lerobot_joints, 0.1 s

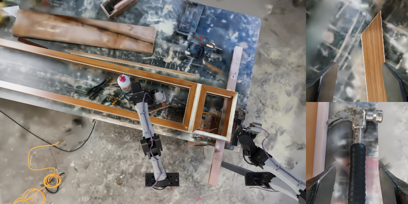R joints 41 81 39 -4 46 36, 314 -177 92, 84 -22 -50, -25 -97 1, 56. L joints 16 138 127 -80 44 92, 476 344 87, 17 -68 -71, -97 -24 -1, 58. Camera 257 368 1313, 17 0 -99, -1 -100 0
{"right_j1.pos": 41.2, "right_j2.pos": 80.8, "right_j3.pos": 38.7, "right_j4.pos": -3.7, "right_j5.pos": 45.8, "right_j6.pos": 35.6, "right_grip.pos": 65, "left_j1.pos": 15.6, "left_j2.pos": 138.5, "left_j3.pos": 127.5, "left_j4.pos": -80.1, "left_j5.pos": 44.4, "left_j6.pos": 92.5, "left_grip.pos": 66}

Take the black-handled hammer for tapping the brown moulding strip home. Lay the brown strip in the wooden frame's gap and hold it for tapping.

{"right_j1.pos": 41.3, "right_j2.pos": 81.0, "right_j3.pos": 38.7, "right_j4.pos": -3.5, "right_j5.pos": 46.3, "right_j6.pos": 35.8, "right_grip.pos": 64, "left_j1.pos": 15.7, "left_j2.pos": 138.5, "left_j3.pos": 127.7, "left_j4.pos": -81.8, "left_j5.pos": 45.6, "left_j6.pos": 92.8, "left_grip.pos": 66}
